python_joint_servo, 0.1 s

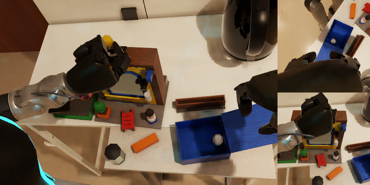R joints -63 -102 80 12 14 -41 12, 253 -267 188, -25 25 -94, 74 67 -2, 32, tips -30 63 127, -27 102 122, -56 44 54. L joints -59 59 -68 -20 104 14 1, 362 41 255, 99 8 -6, 7 -99 -10, 22, tips 7 71 130, 3 99 133, 43 41 59. Camera 22 -196 708, 44 27 -86, 21 -96 -20
right.servo_j([-1.103, -1.783, 1.398, 0.218, 0.239, -0.707, 0.204])
right.gripper.move(0.032)
right.move_thumb(-0.030, 0.063, 0.127)
right.move_index(-0.027, 0.102, 0.122)
right.move_middle(-0.056, 0.044, 0.054)
left.servo_j([-1.022, 1.029, -1.187, -0.348, 1.816, 0.248, 0.023])
left.gripper.move(0.022)
left.move_thumb(0.007, 0.071, 0.130)
left.move_index(0.003, 0.099, 0.133)
left.move_middle(0.043, 0.041, 0.059)

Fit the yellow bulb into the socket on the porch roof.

right.gripper.move(0.031)
left.servo_j([-1.010, 1.009, -1.203, -0.348, 1.849, 0.248, -0.006])
left.gripper.move(0.000)
